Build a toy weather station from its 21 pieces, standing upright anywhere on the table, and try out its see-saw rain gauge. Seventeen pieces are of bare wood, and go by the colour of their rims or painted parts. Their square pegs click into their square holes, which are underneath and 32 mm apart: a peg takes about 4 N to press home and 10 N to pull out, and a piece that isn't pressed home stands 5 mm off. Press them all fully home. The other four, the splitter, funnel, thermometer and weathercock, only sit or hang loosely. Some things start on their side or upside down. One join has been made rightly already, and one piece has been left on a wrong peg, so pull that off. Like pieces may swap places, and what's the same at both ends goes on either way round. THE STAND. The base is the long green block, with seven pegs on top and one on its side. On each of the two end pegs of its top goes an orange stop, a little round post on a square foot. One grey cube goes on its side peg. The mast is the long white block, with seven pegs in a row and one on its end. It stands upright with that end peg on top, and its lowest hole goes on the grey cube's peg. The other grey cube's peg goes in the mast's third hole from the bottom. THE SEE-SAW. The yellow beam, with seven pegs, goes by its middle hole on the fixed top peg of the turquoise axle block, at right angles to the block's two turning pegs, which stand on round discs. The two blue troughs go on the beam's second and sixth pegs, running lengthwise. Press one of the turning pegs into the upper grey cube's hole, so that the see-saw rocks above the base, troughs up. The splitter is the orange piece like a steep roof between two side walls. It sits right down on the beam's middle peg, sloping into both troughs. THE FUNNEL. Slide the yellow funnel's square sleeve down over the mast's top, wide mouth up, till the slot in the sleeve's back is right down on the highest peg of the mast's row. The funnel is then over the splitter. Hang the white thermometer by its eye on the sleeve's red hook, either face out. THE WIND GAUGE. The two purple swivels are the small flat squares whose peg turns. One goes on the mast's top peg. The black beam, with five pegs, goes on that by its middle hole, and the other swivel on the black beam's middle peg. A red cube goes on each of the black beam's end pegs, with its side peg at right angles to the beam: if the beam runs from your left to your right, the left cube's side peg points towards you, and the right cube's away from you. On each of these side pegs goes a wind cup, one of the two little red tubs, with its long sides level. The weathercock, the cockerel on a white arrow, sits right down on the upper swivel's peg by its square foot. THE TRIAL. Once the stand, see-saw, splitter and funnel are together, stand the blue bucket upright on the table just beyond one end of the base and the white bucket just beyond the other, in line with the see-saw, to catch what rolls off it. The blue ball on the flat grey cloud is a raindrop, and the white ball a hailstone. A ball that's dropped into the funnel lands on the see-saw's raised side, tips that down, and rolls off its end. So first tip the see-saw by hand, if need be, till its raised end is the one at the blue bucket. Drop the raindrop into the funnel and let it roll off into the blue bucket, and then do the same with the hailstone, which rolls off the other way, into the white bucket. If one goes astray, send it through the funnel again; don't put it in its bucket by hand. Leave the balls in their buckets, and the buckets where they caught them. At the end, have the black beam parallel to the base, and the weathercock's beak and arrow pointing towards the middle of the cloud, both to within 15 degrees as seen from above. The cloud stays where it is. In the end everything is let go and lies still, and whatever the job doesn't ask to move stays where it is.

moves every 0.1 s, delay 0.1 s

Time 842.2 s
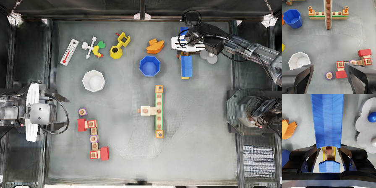C584 R550709316499600502400499502045 L446652252558581499502500600055

hold
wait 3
R498489503502500501500
R495479506503500503500
R494470506503500503500
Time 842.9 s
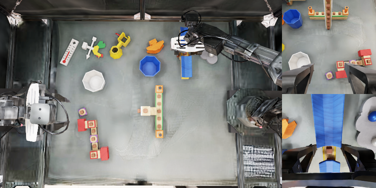C584 R550708316499600502400499502055 L446652252558581499502500600055

R495466505502500502500
R497468503
R498472502500500501500
R499479501499501501500
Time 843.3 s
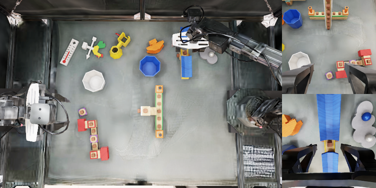C584 R550699316499600503400499502055 L446652252558581499502500600055

R499484501499500501500
R500495502499500501500
R501504502
R501505503
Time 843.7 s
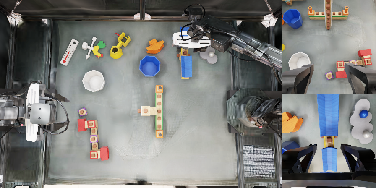C584 R550696314500600500400500502055 L446652252558581499502500600055

R502504502
R502503502
R502502501
R502502501
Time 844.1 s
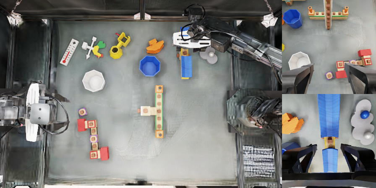C584 R550697315498600501400498502055 L446652252558581499502500600055

R502502501
R502502501
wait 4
R500509500499500499500
R500516501
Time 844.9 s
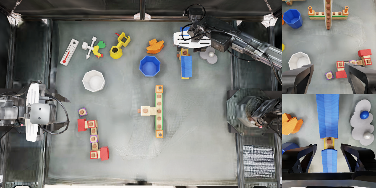C584 R550698315499600500400499503055 L446652252558581499502500600055

R500523501499499499500
R500526502
R500522501
R500516501
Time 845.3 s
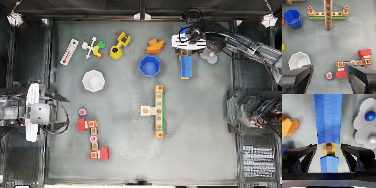C584 R550706316500600499400500502055 L446652252558581499502500600055

R500508500500499500462
R500503500500499500462
R500501500500500500475
R500500500501500501487
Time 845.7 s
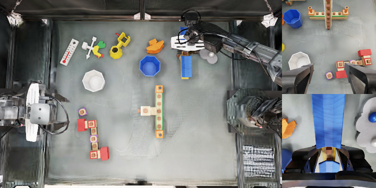C584 R550709316500600499400500501031 L446652252558581499502500600055

R500500500501500501487
R500500500500500500487
hold
hold
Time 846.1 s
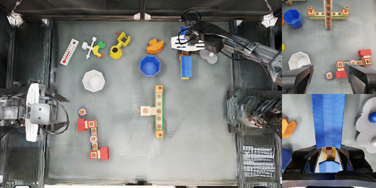C584 R550709316499600500400499501031 L446652252558581499502500600055

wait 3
R497489503501500501490
R494479507503500503490
R493470506503500503490
R493464506504500503490
R497479501502499502490
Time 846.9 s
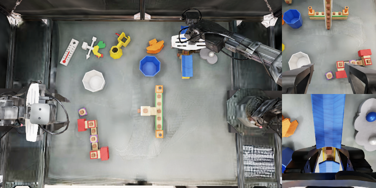C584 R550705316500600499400500501031 L446652252558581499502500600055

R500496497500498500490
R499504497
R499508497
R498506498
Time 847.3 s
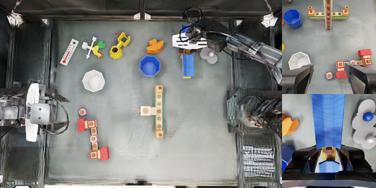C584 R551704316500600499400500500031 L446652252558581499502500600055

R498502499
R498500499
R498498499
R498498499
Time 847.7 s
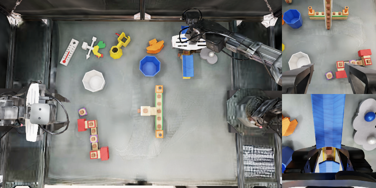C584 R551705315500600499400500500031 L446652252558581499502500600055

R499498498
R498498499
R498498499
R498497500
R499497500
R499498500
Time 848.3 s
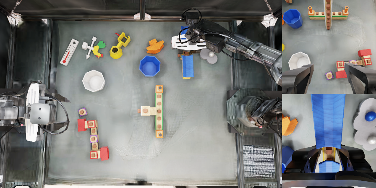C584 R551705315500600499400500500031 L446652252558581499502500600055

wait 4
R500503500
R499505500501501501490
R499508500
R499509499
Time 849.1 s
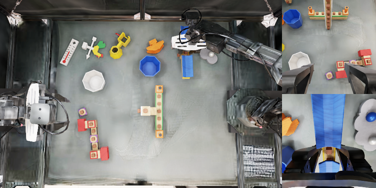C584 R550705315499600500400499499031 L446652252558581499502500600055

R500510499
R501511499
R502509499
R502507499
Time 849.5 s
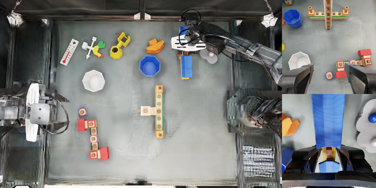C584 R549707316498600501400498499031 L446652252558581499502500600055

R502507499
R502507499
R502506498
R502504499
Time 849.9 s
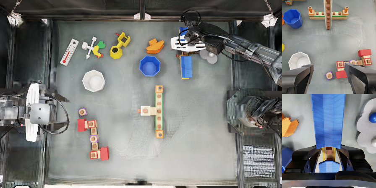C584 R550708315498600501400498499031 L446652252558581499502500600055

R500502499
R500502500
hold
hold
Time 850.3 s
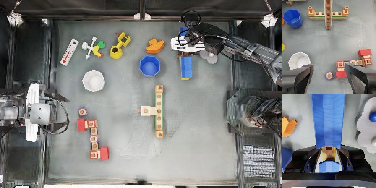C584 R550709315499600500400499500031 L446652252558581499502500600055

R500500500500500500525
R500500500500500500525
R501500500500500500518
hold
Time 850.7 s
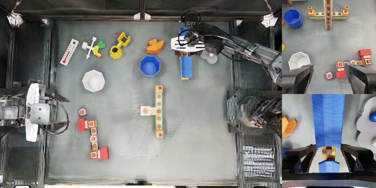C584 R550709315499600500400499500054 L446652252558581499502500600055

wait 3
R497489503502500501500
R494479506503500503500
R494470506503500503500
R494465505503500503500
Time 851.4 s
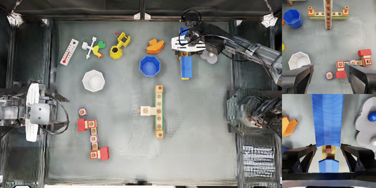C584 R550706315499600501400499500055 L446652252558581499502500600055

R497467503501501501500
R498470502
R499477502500502501500
R499481503
